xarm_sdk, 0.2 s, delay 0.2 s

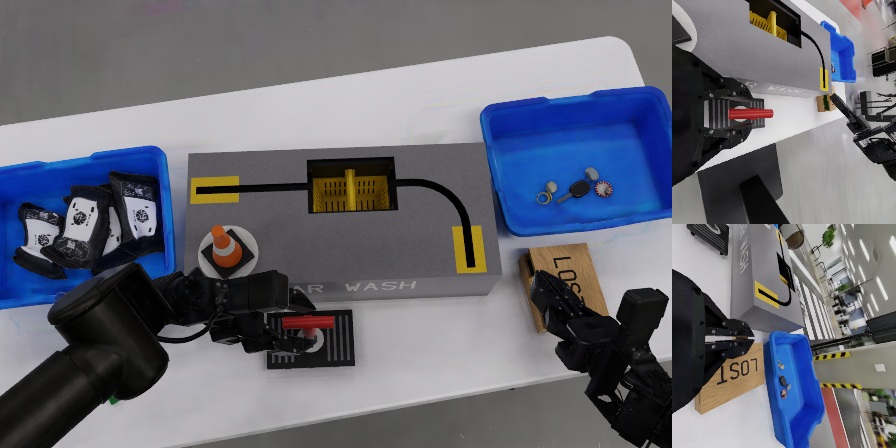R 393 -284 90, 85 15 -51, 1 -96 -28, 4. L 380 76 107, -7 -64 -76, -99 14 -3, 43. Camera 139 71 1118, 36 -6 -93, -16 -99 0
right.set_servo_cartesian([393.0, -284.0, 89.7, -151.4, -54.3, -23.6])
right.set_gripper_position(35)
left.set_servo_cartesian([379.7, 75.9, 107.4, -177.8, -40.2, -99.6])
left.set_gripper_position(350)

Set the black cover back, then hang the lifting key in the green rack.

right.set_servo_cartesian([393.0, -305.8, 118.3, -129.8, -45.4, -40.7])
right.set_gripper_position(0)
left.set_servo_cartesian([379.1, 71.5, 99.5, -177.9, -39.7, -99.5])
left.set_gripper_position(0)
